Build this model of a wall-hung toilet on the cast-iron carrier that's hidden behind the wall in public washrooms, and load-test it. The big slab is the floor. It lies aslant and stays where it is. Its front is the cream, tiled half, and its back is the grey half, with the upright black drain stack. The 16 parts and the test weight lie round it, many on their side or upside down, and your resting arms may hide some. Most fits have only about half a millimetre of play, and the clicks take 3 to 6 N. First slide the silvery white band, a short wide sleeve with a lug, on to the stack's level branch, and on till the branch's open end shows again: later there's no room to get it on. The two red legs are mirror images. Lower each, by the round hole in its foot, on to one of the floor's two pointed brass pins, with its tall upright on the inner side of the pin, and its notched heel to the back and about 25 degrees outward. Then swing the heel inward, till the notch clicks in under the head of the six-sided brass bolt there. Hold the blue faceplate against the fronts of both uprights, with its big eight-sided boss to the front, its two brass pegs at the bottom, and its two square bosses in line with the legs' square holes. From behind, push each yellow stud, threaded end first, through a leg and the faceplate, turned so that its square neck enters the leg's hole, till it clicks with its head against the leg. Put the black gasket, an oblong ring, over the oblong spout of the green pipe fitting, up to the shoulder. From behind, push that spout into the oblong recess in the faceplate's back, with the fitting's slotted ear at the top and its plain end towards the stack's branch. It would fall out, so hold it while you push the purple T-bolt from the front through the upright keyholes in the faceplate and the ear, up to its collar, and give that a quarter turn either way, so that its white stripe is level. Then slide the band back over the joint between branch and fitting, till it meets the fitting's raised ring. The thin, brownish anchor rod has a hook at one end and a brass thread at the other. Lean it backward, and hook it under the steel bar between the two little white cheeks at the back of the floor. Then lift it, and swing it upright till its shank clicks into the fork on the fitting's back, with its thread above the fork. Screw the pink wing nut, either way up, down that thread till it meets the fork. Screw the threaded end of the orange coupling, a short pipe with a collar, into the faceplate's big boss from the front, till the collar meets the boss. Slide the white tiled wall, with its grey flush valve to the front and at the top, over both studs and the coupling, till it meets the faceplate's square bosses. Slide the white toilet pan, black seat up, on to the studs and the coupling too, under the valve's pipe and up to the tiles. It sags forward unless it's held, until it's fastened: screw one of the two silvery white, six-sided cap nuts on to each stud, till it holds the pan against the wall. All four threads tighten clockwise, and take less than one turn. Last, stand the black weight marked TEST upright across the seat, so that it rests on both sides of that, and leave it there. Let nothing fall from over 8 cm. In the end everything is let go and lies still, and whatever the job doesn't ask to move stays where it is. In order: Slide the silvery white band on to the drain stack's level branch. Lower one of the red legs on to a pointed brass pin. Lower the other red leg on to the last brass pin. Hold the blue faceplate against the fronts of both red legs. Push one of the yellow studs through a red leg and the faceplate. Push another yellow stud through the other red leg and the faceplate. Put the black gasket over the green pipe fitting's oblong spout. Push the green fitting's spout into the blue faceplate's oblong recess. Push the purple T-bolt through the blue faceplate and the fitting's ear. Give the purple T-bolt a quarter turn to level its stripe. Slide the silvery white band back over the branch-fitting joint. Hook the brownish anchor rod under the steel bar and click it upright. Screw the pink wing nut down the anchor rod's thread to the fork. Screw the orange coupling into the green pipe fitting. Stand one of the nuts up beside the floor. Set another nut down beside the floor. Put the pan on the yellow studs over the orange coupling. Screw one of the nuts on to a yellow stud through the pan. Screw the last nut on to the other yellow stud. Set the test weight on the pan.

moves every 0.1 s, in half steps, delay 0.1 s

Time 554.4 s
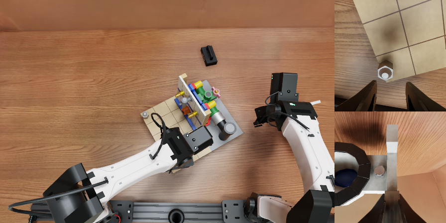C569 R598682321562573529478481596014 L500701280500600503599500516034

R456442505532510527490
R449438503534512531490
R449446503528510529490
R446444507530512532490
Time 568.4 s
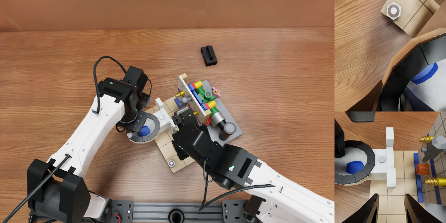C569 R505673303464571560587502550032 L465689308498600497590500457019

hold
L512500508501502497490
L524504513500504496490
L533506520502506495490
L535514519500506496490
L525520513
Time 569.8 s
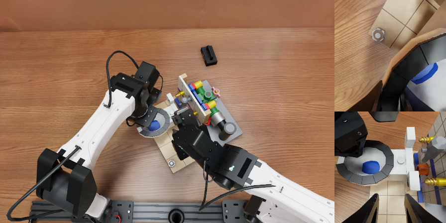C569 R505673303464571560587502550032 L474689314502600501588499452019

L506512504
L503512503
L503512503
L503514503
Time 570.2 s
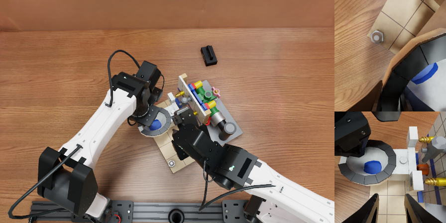C569 R505673303464571560587502550032 L475689314502600501588499453019

L503512501
L503506501
hold
hold
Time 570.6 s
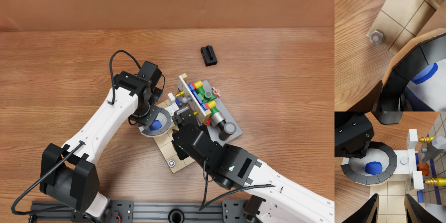C569 R505673303464571560587502550032 L475691314501600499588498453019

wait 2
L503502501
L506502504
L509502505
L509500505
L509500505
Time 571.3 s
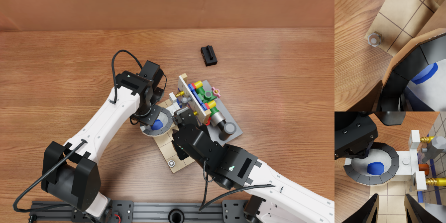C569 R505673303464571560587502550032 L476691315502600499588498453019

L509500505
L509500505
L508500503
L505500502
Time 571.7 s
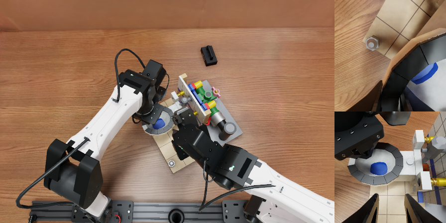C569 R505673303464571560587502550032 L478691316502600499588498453019

hold
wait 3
L500500500
L501500502
L503500503
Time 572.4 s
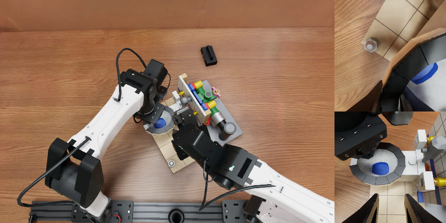C569 R505673303464571560587502550032 L479691316502600499588498453019

L503500503
L503500503
L503500503
L503500503
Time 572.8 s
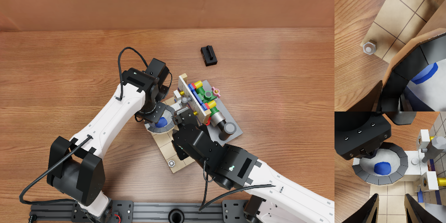C569 R505673303464571560587502550032 L480691317502600499588498453019

L503502501
L503502501
L503502501
hold
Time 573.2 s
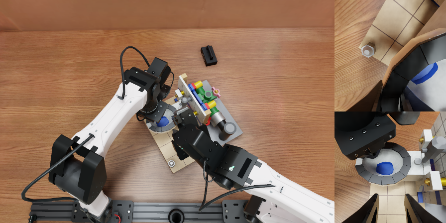C569 R505673303464571560587502550032 L481691317502600500588498453019

hold
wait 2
L498500501
L501500502500500504490
L502500504
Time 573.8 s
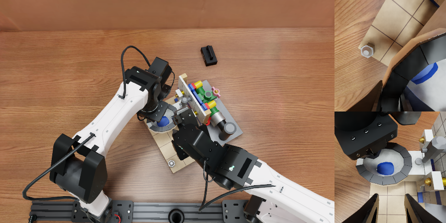C569 R505673303464571560587502550032 L481691317502600499588498453019

L504502505
L502500504
L500500504
L500500504
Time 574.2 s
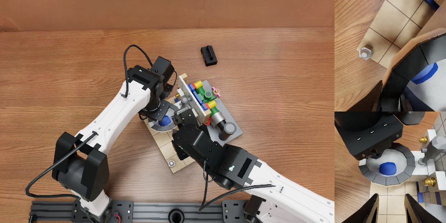C569 R505673303464571560587502550033 L483691318502600499589498454019

L502502505
L502502504
L502502504
hold
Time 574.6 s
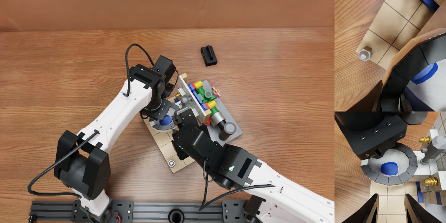C569 R505673303464571560587502550033 L484691319502600499588498453019

hold
L499502503
L499502503
L499502503
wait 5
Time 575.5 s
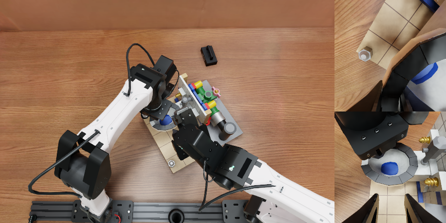C569 R505673303464571560587502550033 L484691319501600499588498453019

hold
R518500492501502502500
R538500483503502503500
R556508479
R569528478501502497500
R573542487499502492515
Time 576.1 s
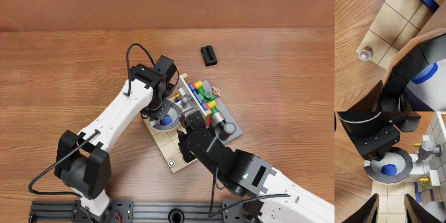C569 R509668301459566563586505550033 L484691319501600499588498453019

R575546492499500492515
R572546500499498492521
R567548503499496492515
R558552511499494494520
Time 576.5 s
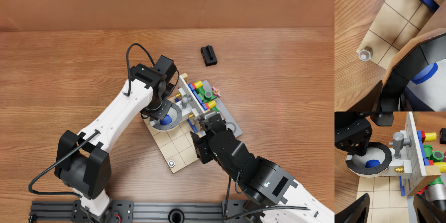C569 R522669302462563568588503547057 L484691319501600499588498453019

R546554514498492495513
R527554507495490494506
R511554506494488496500
R504554509494490496500
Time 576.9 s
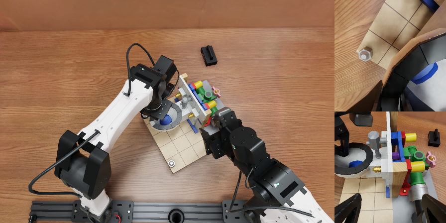C569 R530670306462559571589501546073 L484691319501600499588498453019

R507558510492492497500
R506560508491494495500
R506556499489494494500
R501552497489496496500
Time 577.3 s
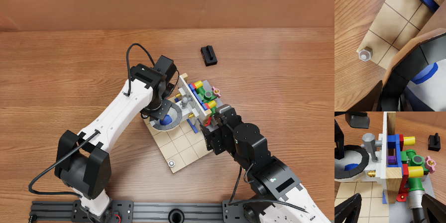C569 R530672309460557572588501548073 L484691319501600499588498453019

R500550500489496496500
R501554502489498496500
R501556502489498496500
R502552499489498496500
